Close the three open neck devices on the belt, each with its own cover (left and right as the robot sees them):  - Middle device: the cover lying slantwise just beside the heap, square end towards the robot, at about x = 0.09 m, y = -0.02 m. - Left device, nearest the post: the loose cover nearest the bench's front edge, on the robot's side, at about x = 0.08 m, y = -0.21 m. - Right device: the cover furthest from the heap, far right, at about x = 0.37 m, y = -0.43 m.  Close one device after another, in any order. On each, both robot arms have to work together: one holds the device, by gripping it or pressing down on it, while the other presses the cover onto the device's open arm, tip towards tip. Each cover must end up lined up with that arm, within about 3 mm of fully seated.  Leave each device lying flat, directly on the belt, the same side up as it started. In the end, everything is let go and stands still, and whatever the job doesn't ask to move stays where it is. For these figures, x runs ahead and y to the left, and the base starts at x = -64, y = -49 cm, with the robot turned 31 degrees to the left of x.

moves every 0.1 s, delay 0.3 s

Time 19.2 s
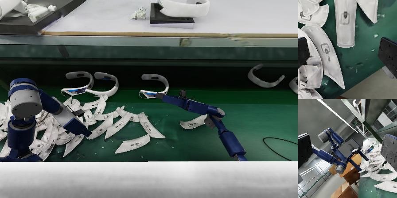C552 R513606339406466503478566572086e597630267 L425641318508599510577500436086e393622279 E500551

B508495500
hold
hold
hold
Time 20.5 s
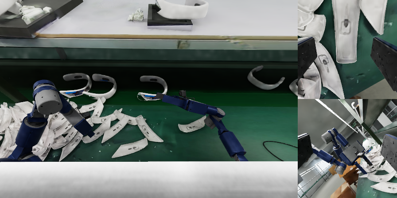C552 R511605339406466503478566572086e596629267 L426651319503600502577500436068e392622279 E500551

hold
hold
hold
L499504500498500501487
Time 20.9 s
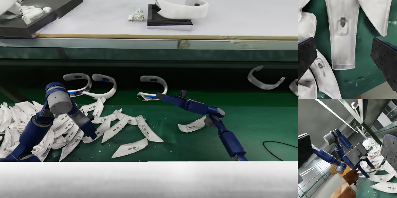C551 R509604338406466503479566572086e593627265 L425653318500600498576499436068e389620278 E500551

L499509500497500502487
L499514501497500503495
L499519501497500503500
L499519500
L499518500499500501500
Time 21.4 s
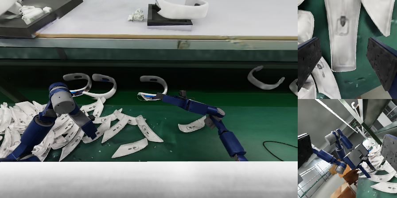C551 R509604338406466503479566572086e593627265 L424656318498600496576499436056e389620278 E500551

L499514500
L500511500
L500505499500500500460
L500501499500500500460
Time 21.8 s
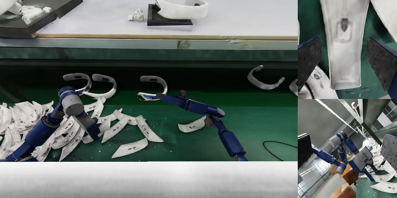C551 R509604338406466503479566572086e593627265 L424663319496600494576499436055e388620277 E500551

L500500500500500500460
L499500500500500500460
L500499500500500500460
hold
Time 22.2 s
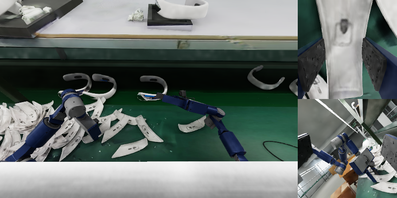C551 R509604338406466503479566572086e593627265 L424665319496600494576499436043e388621276 E500551

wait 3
R497498500500500500484 L500491500
R495497501500500501484 L500483500
R492497502500499501494 L500473500
R489496503500499501500 L501464501
